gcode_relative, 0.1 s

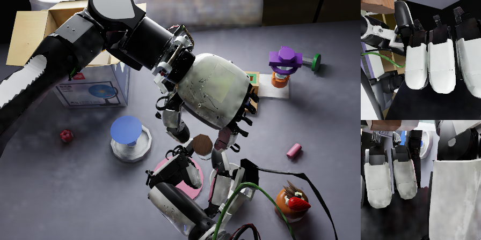R 399 2 113, 83 -24 -50, -28 -96 0, 26, tips 40 97 67, 43 45 73, 22 73 5, 37 71 -9, 48 71 -25. L 394 2 158, -68 21 -70, -28 -96 -1, 41, tips 44 -105 71, 44 -38 74, 22 -72 11, 34 -72 -3, 47 -70 -18. Camera 136 -7 712, 47 7 -88, 1 -100 -8

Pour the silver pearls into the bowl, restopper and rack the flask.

T1 G91 G1 X0.0 Y0.0 Z0.0 A0.0 B0.0 C0.0 S17.8
T2 G91 G1 X-1.3 Y0.5 Z-0.9 A0.0 B0.0 C0.0 S46.4
